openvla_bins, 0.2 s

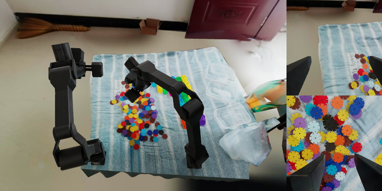R -19 -20 914, -9 35 93, 66 -68 32, 42. L -260 -131 762, 4 -30 95, 100 4 -3, 86. Camera 862, 0 -55 -83

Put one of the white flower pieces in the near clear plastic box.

102 143 150 109 125 99 120 123 129 127 128 128 128 255
